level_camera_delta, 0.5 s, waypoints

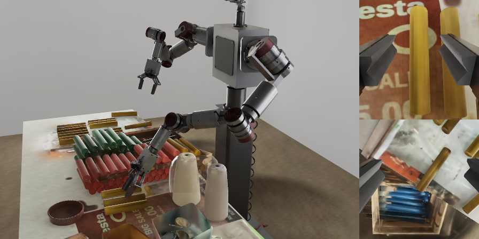R -206 655 2279, -28 95 -12, -85 -19 50, 82. L -217 820 1386, -54 82 -18, -32 0 95, 48. Camera 911, 0 34 94, 100 0 0

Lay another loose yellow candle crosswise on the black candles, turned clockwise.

L502509495501498500501
